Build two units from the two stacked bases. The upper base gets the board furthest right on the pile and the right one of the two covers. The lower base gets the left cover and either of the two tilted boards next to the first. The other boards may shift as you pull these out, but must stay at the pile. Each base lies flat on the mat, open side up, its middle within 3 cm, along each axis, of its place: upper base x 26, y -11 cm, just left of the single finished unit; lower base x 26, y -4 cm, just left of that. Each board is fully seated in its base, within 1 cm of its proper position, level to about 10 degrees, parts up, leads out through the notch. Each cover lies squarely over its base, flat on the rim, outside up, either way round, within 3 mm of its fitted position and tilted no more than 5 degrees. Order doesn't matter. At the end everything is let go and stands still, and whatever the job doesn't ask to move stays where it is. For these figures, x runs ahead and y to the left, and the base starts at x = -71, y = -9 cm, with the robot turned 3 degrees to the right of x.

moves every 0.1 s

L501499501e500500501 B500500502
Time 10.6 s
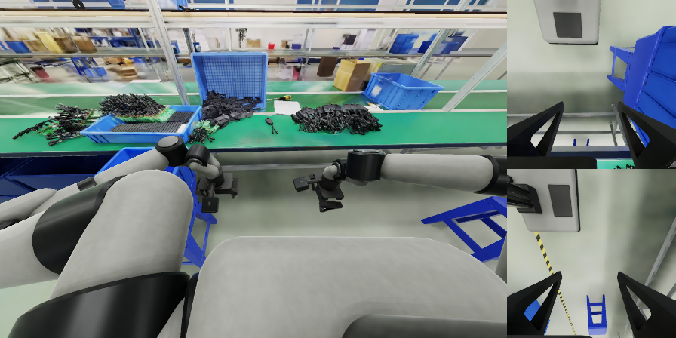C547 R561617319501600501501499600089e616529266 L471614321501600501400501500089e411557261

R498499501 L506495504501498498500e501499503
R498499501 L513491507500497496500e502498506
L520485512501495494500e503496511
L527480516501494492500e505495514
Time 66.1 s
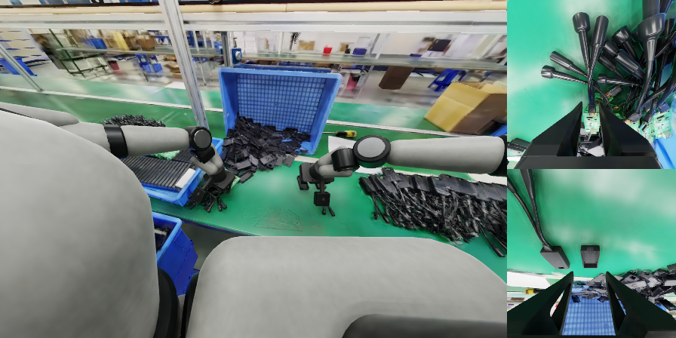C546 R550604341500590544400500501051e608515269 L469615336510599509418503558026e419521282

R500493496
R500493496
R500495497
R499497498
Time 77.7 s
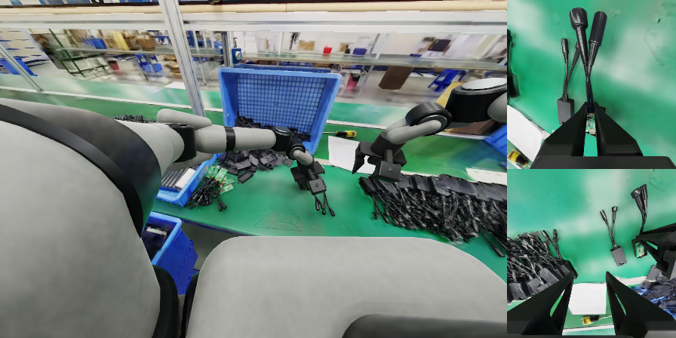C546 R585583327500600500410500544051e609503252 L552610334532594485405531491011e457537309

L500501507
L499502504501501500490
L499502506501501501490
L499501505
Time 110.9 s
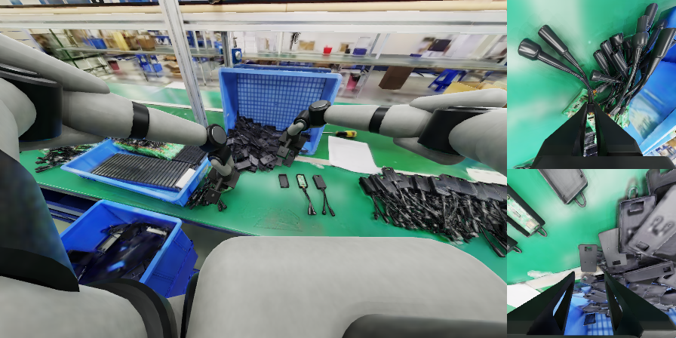C546 R541606380509599513417500556047e582527302 L464614340472594518409468526011e432509288

R503516500498499501500 L502499497500501493490
R502514498 L502499497500500495490
R500513498 L504499495499500493490
R501513500500499501500 L507498493498501489490
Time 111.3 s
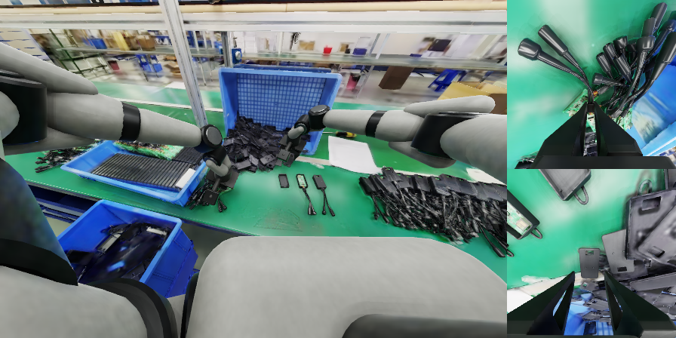C546 R541611380508599512417500555047e581529302 L465614339481597518406477527011e429508286

R502515500 L507498493498501489490
R502516499 L509497491498501488490
R501516500 L511497489497501486490
R499510500 L506498492498500491490
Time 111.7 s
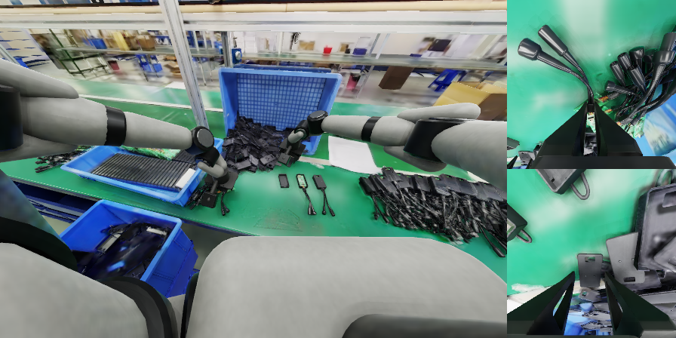C546 R542616381508599512416500555047e581532303 L468615335497599514404493528011e426509282

R499506499 L504496495499500495490
R499502499 L510494493498501495490
R500502499 L512492491497501496490
R500502498 L510491492498500498490
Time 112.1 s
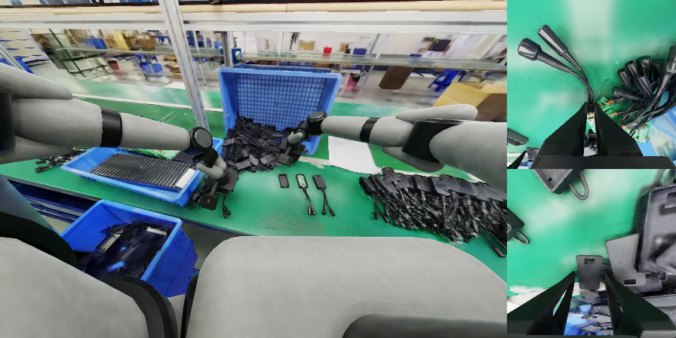C546 R542616381508599512416500555047e580532303 L471614332503599510404500529011e425508281

R500502499 L508491494
R500502499 L503488498500500500490
R500502499 L500487499
R500502499 L500486500499500501490
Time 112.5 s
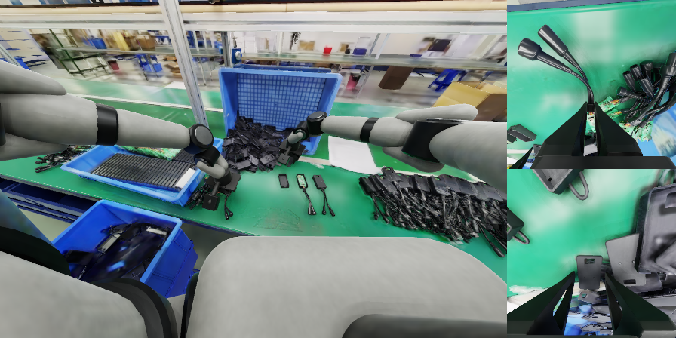C546 R542616381507599512416500555047e580532303 L473611329504600508404501529011e425507280

R500502499 L501486501
R500502499 L502487502
R500502499 L501488502
R500502499 L501489501
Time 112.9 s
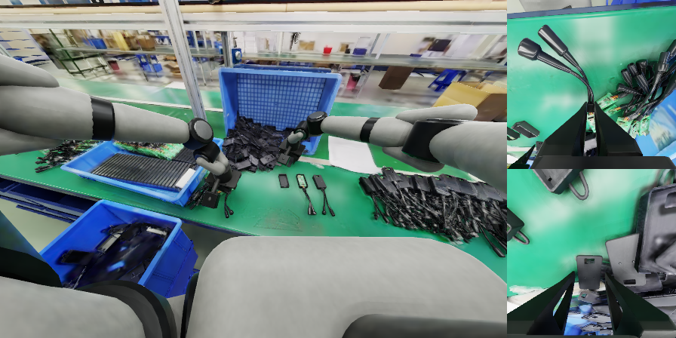C546 R542616381507599512416500555047e580532303 L473608329503600507404501529011e426505279

R500502499 L501489501
R500502499 L500491502
R500502499 L500491502500500500490
R500502499 L500491501
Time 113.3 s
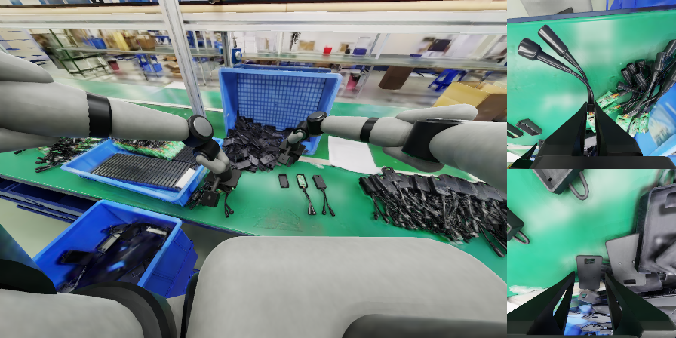C546 R542616381507599512416500555047e580532303 L474606329504600507404501529011e426504279

R500502499 L500491502
R500502499 L500491502
R500502499 L500490502
R500502499 L500490502
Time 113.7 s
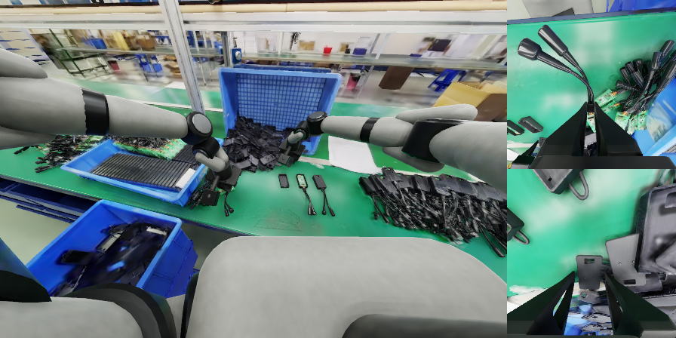C546 R542616381507599512416500555047e580532303 L474604329504600507404502529011e426504278

R500502499 L500490501
R500502499 L500490500500500500490
R500502499 L500490501
R500502499 L500490502
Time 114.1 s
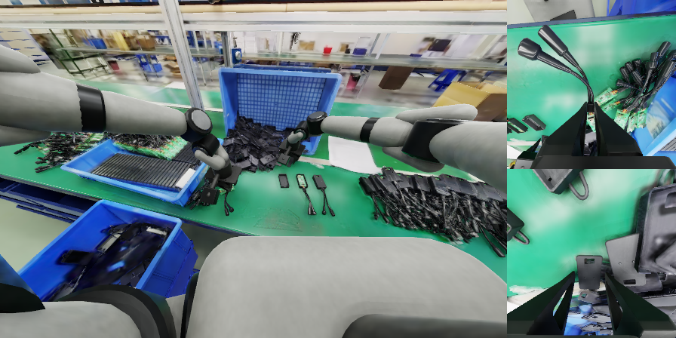C546 R542616381507599512416500555047e580532303 L474602328504600506404502529011e426503278

R500502499 L500493502
R500502499 L499495502
R500502499 L499495502
R500502499 L500495502
R500502499 L500496502
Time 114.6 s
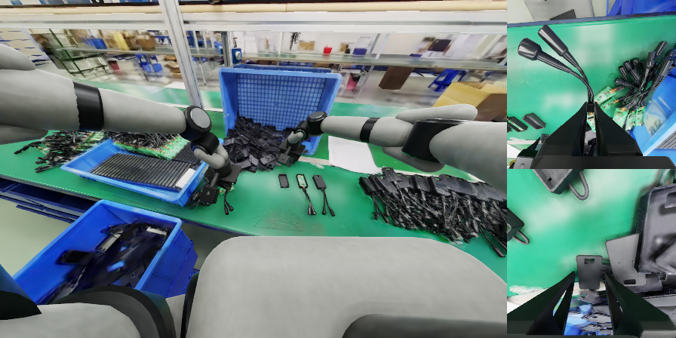C546 R542616381507599512416500555047e580532303 L474601329504600506404502529011e426502277

R500502499 L500497502
R500502499
R500502499
R500502499
R500502499
R500502499
R500502499499500500460
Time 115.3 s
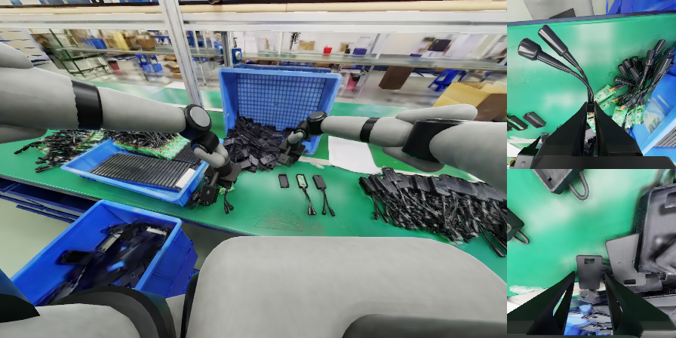C546 R542617381507599512416500555040e580532303 L474601329504600507404502529011e426502277

R500502499499500500460
R501501499500500500467
R501501499500501500467
R500500499500500500467
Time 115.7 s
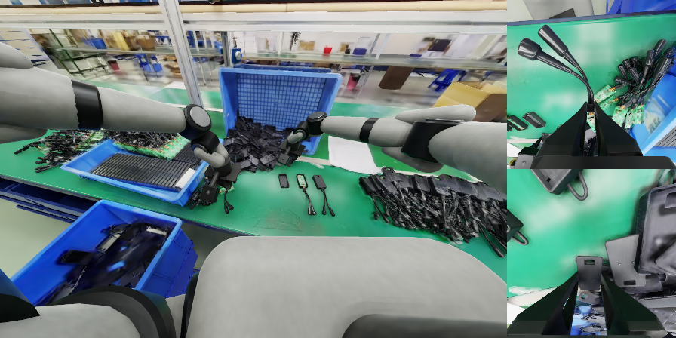C546 R542617381507599512416500555034e580533303 L474601329504600507404502529011e426502277

hold
hold
R499494499
R499488500
R501483501
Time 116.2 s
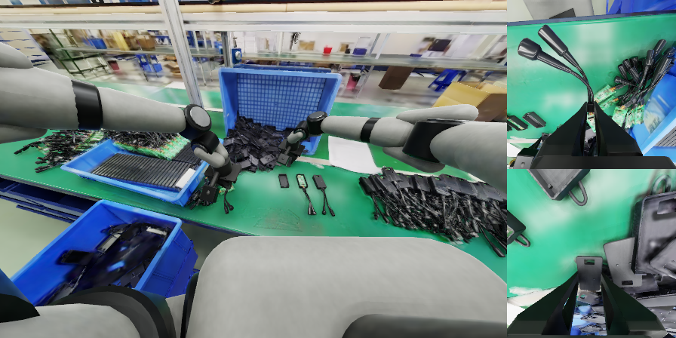C546 R541616380506599511416499555034e581532303 L474601329504600507404502529011e426502277

R502483502
R502482501 L504500501
R502483499 L507500502
R503481500 L510500503
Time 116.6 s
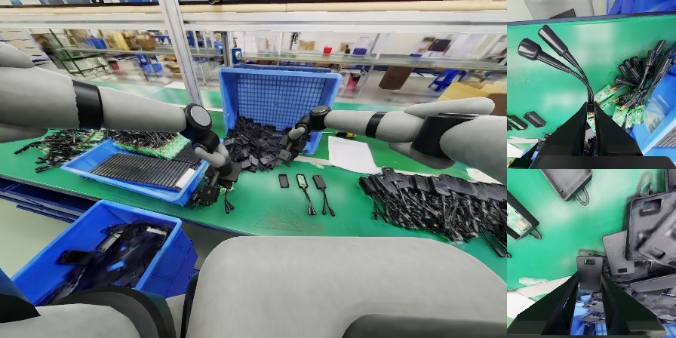C546 R542610380506599512416499555034e582529302 L475600329503600506404502529011e426502277

R504480500 L511501503
R503480499500499500490 L511502504
R503480499 L511502505
R503485499 L509501505
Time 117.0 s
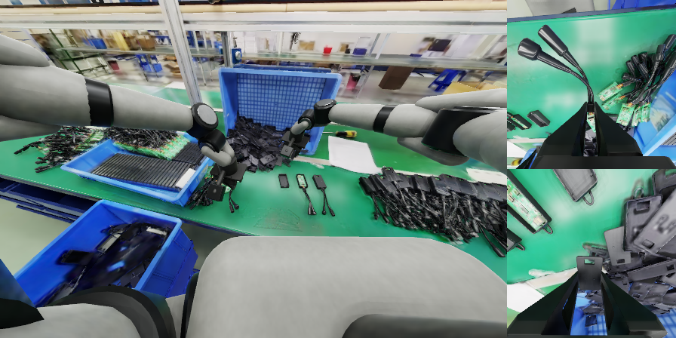C546 R543605379506599511416499554034e584526301 L479600330503600506404501529011e428502280

R506489496499499500490 L510502505
R509492492499497500490 L512503506
R512492491499497500490 L515503506
R512491491500497500490 L516503506
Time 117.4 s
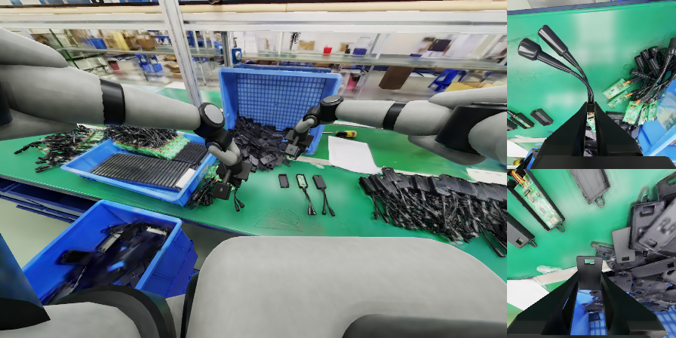C546 R546602376506599510414500552034e586524299 L483601331503600506404501529011e430503282

R511493490499497500490 L515502506500499500490
R511494490499497500490 L515502506
R511493491500497500490 L515503506
R510493491500497500490 L514503506
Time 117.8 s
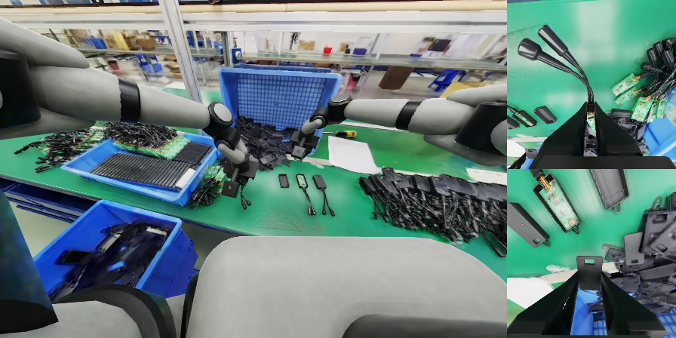C546 R550601372505599509412500548034e590522295 L488601333503600506404501529011e432504286

R510493491499497501490 L515503505
R511494491499497501490 L516503506
R511495490500497500490 L517503506
R511496490500496500490 L516502506501499500490
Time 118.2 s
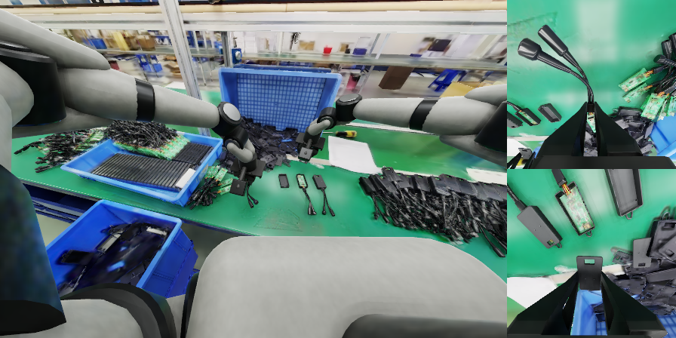C546 R554600368504600508410500544034e593520292 L494601334503600506404501529011e435505289

R511495490499496500490 L516502505
R513495491499497500490 L516503506
R512495491500497500490 L516503506
R512496490500497500490 L516503505
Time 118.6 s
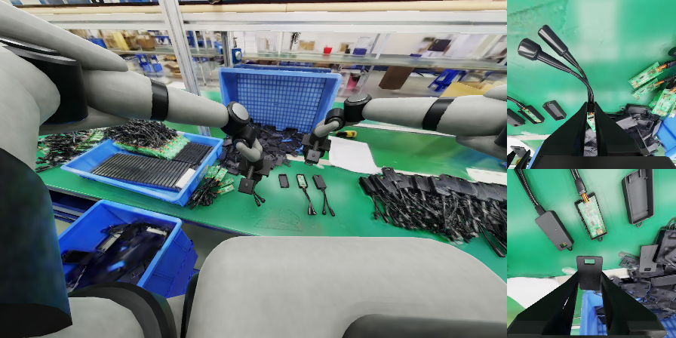C546 R558600364503600506408500540034e596518289 L500602336503600507404501528011e438506292

R512496490500496500490 L516503505
R513496491500496500490 L515503505
R513496491500497500490 L515503505
R513495491500497499490 L515502505
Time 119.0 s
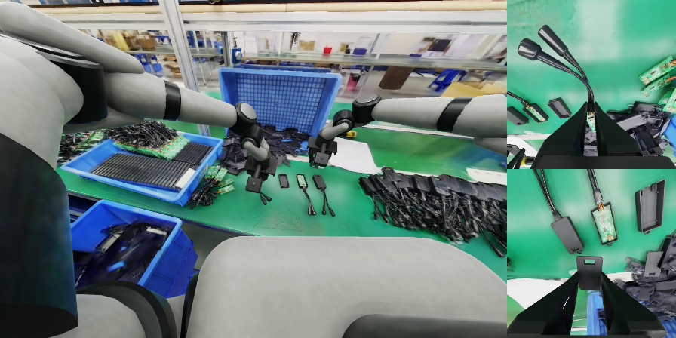C546 R562600359502600505407500536034e598517286 L505602337503600507404501528011e442507295

R513495491500496499490 L515502505
R513495491500496499490 L514503505
R513496491499497500490 L514503505501499500490
R513496490499497500490 L515503505
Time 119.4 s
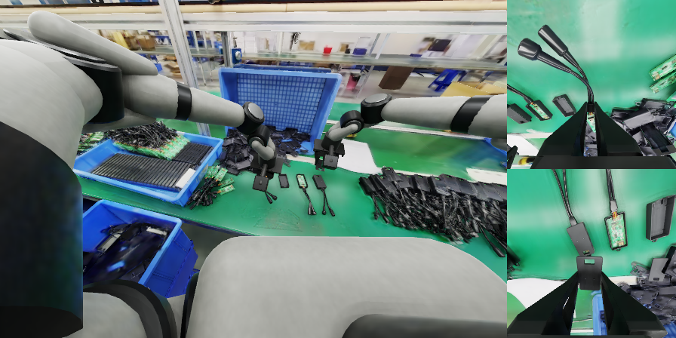C546 R566599355501600503405500532034e600515283 L510602339502600507404500528011e445509298

R513496491500497500490 L513502504
R513496491500496499490 L511502504
R511496491500497499490 L508502503
R510496492500497499490 L508502503
